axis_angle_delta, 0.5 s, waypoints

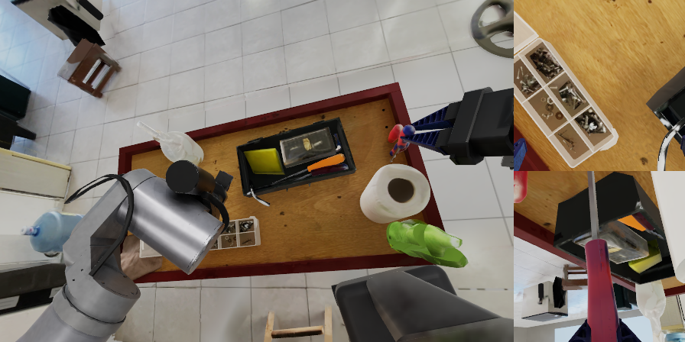R 351 -54 223, 41 54 -73, -76 65 5, 18. L 339 366 196, 25 24 -94, 71 -71 1, 102. Camera 208 138 703, 33 20 -92, -25 -92 -29

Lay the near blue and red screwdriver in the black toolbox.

right position: 0.9 3.1 1.5; rotation: -0.35 -0.35 0.87 28.3; gripper: 0.0
left position: 0.0 0.0 0.0; gripper: 10.3
